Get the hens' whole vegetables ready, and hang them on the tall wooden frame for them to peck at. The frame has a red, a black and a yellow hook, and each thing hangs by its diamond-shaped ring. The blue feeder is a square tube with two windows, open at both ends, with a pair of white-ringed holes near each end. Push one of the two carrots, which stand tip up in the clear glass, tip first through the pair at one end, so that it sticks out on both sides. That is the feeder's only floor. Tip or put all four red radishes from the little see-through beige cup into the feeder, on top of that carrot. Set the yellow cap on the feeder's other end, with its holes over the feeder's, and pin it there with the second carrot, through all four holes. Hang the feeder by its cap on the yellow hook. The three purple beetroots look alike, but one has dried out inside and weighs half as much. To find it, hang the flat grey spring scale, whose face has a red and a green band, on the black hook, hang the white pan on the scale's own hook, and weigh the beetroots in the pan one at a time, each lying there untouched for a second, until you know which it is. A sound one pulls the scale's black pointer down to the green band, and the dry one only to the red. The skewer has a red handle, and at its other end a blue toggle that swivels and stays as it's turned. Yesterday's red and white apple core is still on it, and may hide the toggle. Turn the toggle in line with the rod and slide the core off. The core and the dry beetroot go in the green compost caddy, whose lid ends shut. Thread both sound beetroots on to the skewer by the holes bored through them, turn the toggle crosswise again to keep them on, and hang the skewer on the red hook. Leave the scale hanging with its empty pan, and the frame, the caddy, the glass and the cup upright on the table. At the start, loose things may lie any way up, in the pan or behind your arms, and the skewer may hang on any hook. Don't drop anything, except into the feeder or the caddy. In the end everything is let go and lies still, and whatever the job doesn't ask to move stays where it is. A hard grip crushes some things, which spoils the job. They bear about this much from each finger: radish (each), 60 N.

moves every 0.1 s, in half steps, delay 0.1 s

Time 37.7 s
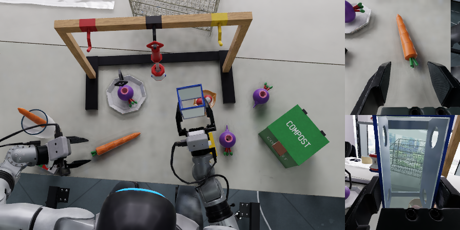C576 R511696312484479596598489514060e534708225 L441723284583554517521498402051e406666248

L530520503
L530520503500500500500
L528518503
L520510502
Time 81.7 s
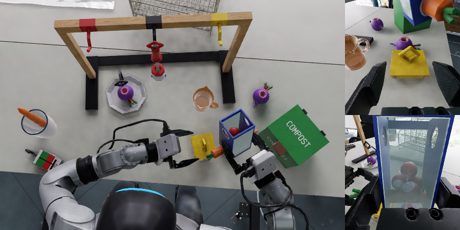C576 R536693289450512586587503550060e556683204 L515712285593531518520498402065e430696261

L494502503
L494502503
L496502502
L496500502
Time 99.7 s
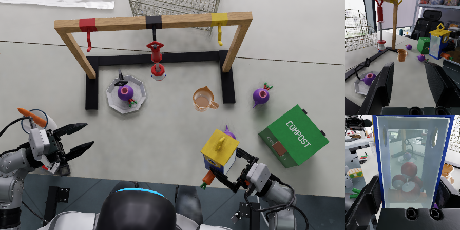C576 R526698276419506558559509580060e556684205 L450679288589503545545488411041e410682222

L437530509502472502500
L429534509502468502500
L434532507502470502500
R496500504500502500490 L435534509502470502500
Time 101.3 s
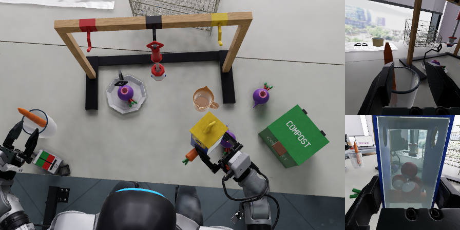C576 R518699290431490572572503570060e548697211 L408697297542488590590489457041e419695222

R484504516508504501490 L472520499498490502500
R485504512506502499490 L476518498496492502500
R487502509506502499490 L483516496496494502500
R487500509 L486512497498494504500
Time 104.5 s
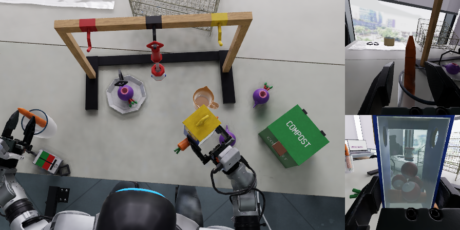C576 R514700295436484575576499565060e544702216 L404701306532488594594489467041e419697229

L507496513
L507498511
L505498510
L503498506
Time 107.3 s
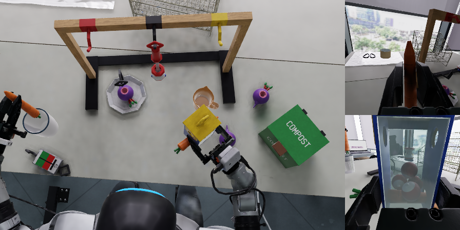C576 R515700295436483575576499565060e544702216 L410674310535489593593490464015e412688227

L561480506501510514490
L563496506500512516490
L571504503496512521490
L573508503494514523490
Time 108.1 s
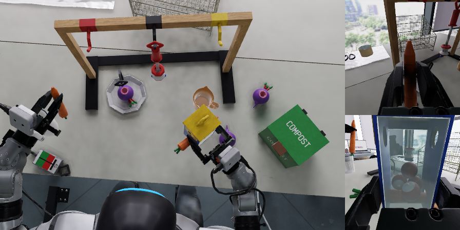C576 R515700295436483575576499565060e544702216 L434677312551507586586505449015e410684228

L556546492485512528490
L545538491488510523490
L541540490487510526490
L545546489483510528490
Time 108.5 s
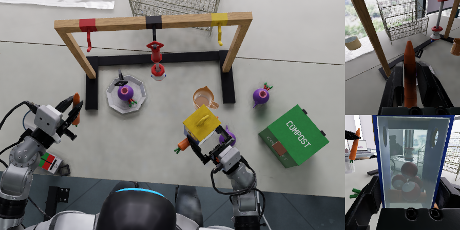C576 R515700295436483575576499565060e544702216 L443685310555523580581511442015e408681230

L535534492486508524490
L533536491484508522490
L537544488481510526490
L543554484475514531490
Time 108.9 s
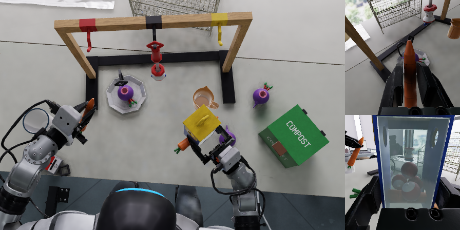C576 R515700295436483575576499565060e544702216 L450693308554540574575516436015e407678235

L540558480471514529490
L536558478469512529490
L534558476467512530490
L529560473465510532490
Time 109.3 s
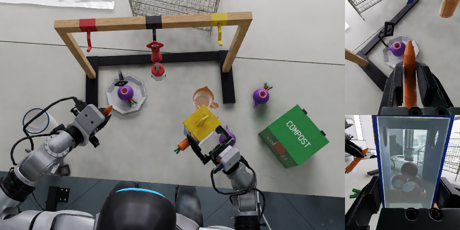C576 R515700295436483575576499565060e544702216 L458702305551561561565518427015e407674245

L523560471465510532490
L517558472463510532490
L515554472463510532490
L513548474463510532490
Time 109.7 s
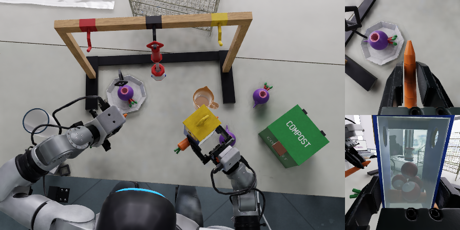C576 R515700295436483575576499565060e544702216 L464710301543579543556514418015e412674259

L511542475463510532490
L510536479467510530490e546486558
L510532481469510527490e543478550
L507534485474506521490
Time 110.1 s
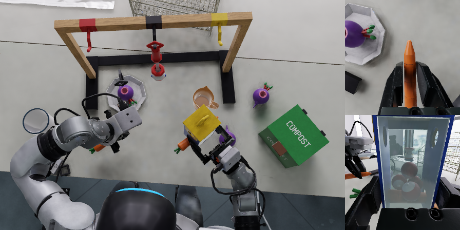C576 R515700295436483575576499565060e544702216 L467717297530593522547506412015e421675270

L507534489481504514490
L504524498491502507490
L505514510e505484510
L505508514502500500490e501478508
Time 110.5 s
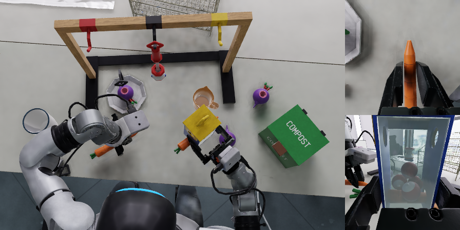C576 R515700295436483575576499565060e544702216 L468724293521597508544498410015e425675274

L507508513
L507510511
L507502513
L507502513e503482506
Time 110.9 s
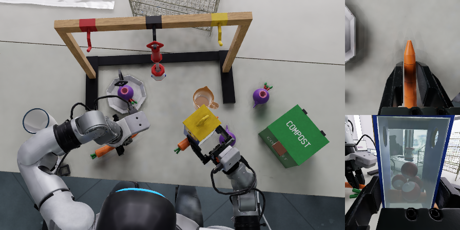C576 R515700295436483575576499565060e544702216 L467727293520598507544497410015e425673275

L509502513e503480508
L509498513
L509496509
L507492511504500498524
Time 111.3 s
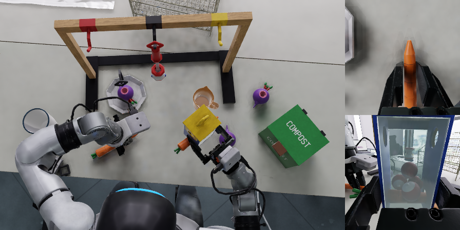C576 R515700295436483575576499565060e544702216 L467728294520598508544498410015e425672275

L507492511504500498524
L507492511504500498518
L505492514
L505492514
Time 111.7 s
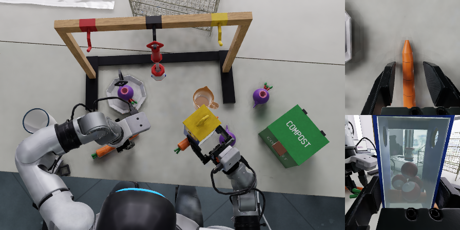C576 R515700295436483575576499565060e544702216 L468728293521598507544497410037e425671275

L507492511
L505494510
L505496506
L502496504
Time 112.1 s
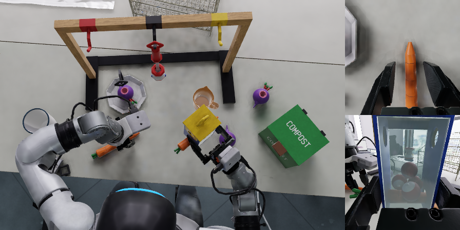C576 R515700295436483575576499565060e544702216 L468728294521597508544498410038e425671275

L502496502
hold
hold
hold
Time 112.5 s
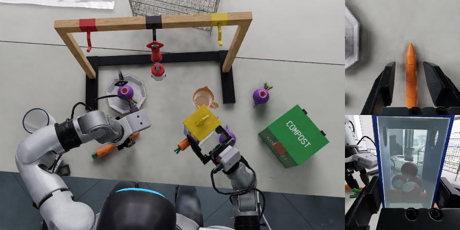C576 R515700295436483575576499565060e544702216 L468727295521597509544499410038e425671275

hold
L496494498
L491488495
L483478492502500498500
L481472488501500494500
L479470488505502485505
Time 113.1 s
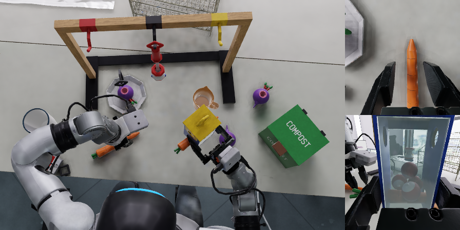C576 R515700295436483575576499565060e544702216 L466724295522597511544500410038e423669274

L480474484504504478505
L479480488511506471505
L483482492514508464500
L483486490518510460505
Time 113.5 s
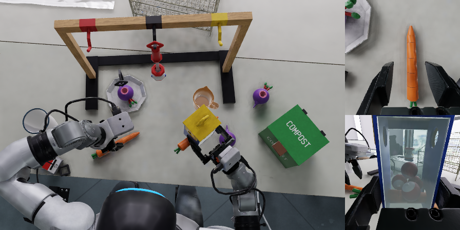C576 R515700295436483575576499565060e544702216 L461721292534593513544497410044e414664265

L483486490520512456500
L478488486521514454505
L476488486521514454500
L462496480522512458500
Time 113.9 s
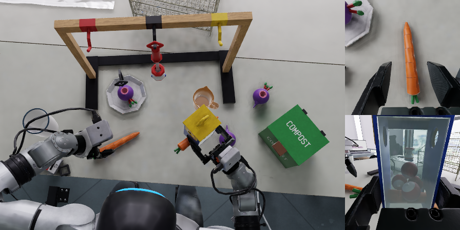C576 R515700295436483575576499565060e544702216 L456719289554582519540495408049e407658252

L455502476518512462500
L460504478513510472500
L464506482510506481500
L468512479505504485500
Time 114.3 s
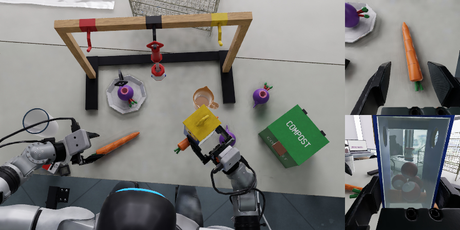C576 R515700295436483575576499565060e544702216 L450719287572565524533497406051e406656247

L468514479503504490500
L468514481501502492500
L472512481501502494500
L480510484
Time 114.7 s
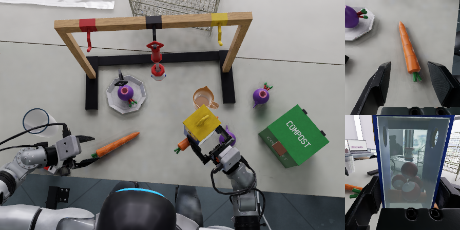C576 R515700295436483575576499565060e544702216 L446720284579556523529499404051e406660247

L481510488
L478512486496498498500
L476514484496498496500
L476512484
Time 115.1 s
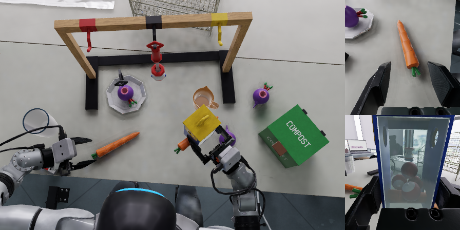C576 R515700295436483575576499565060e544702216 L444721283581554523527500404051e406661247

L481510488
L487510489
L491510489
L491510489
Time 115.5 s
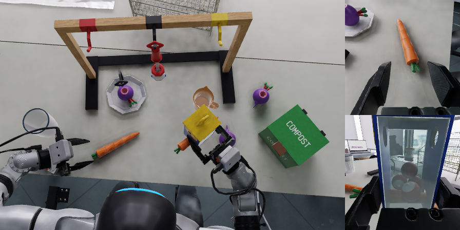C576 R515700295436483575576499565060e544702216 L442721283582552523527500404051e406663246

L491510489
L491510489
L491506493
L494504497
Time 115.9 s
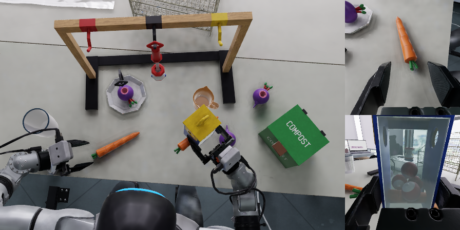C576 R515700295436483575576499565060e544702216 L442722282582553523528499404051e406663246

L496502498
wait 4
L504502500
L506504501
L514512503
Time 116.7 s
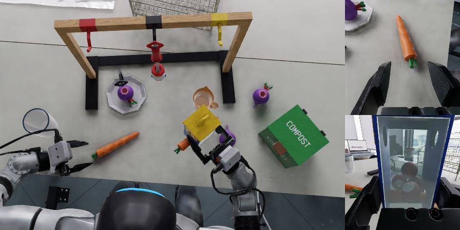C576 R515700295436483575576499565060e544702216 L441722282581554523529498404051e406663246

L522516504
L531520507
L529520507
L527518505
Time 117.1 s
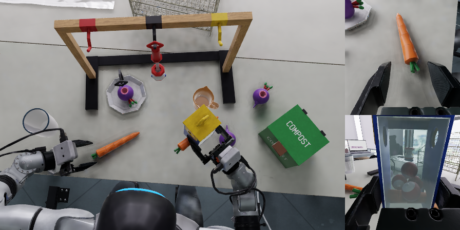C576 R515700295436483575576499565060e544702216 L444724283581554523529498404051e406664247

L519510504
L517508504
L517508504
L519508506
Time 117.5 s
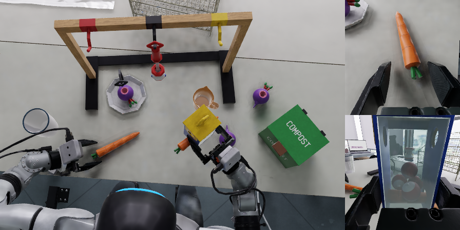C576 R515700295436483575576499565060e544702216 L447727283581554524530498404051e406667247

L519506504
L517506504
L517506504
L512506503
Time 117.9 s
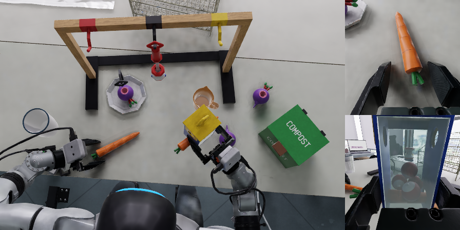C576 R515700295436483575576499565060e544702216 L449728284581554524529498404051e406668248

L508504499
L506504497
L506504497
L504504498500500500460
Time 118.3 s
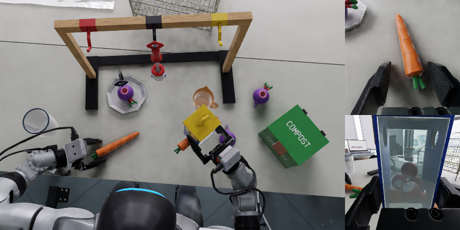C576 R515700295436483575576499565060e544702216 L450728285581553524529498404051e406669248

L504504498500500500460
L504504496498502500463
L504504496498502500479
L504504496498502500479
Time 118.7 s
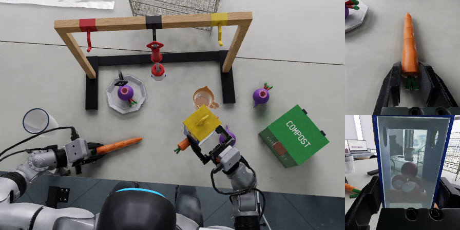C576 R515700295436483575576499565060e544702216 L450728285581553525530499405022e406669248

L502504498498502500479
L500504498
L500504498
hold
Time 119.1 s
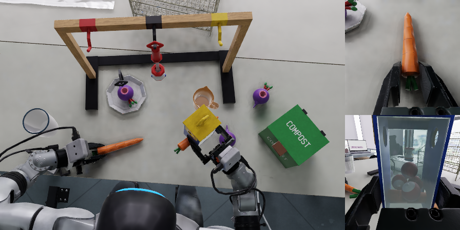C576 R515700295436483575576499565060e544702216 L450728285581553524529499404022e406669248

hold
L500494498
L500488498
L500470504498502500490
L503452510498504498490
L510430521495508494490
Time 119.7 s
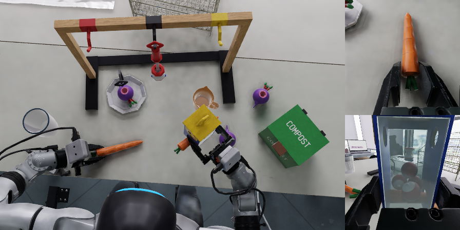C576 R515700295436483575576499565060e544702216 L450727283581556521527496404022e406666248

L517416530495510490490
L515438525497506492490
L518438522495508492490
L525428526493512493490
